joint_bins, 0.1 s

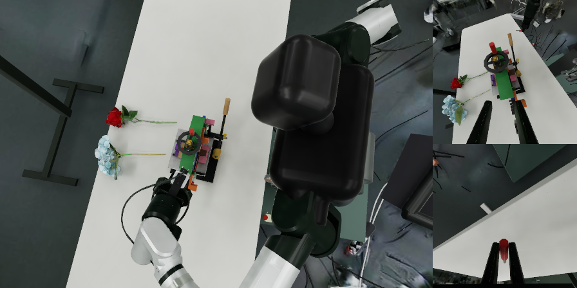R joints 36 -52 12 -120 171 -42 -21, 61 -395 70, 23 -13 -96, 51 86 0, 13. L joints -62 88 -56 -104 -45 -54 3, 333 175 335, -5 -72 -70, -96 22 -17, 36. Camera 198 234 1250, 5 -22 -97, -98 -22 0

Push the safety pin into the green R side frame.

126 126 128 125 123 126 128 0 128 128 128 128 128 128 128 104
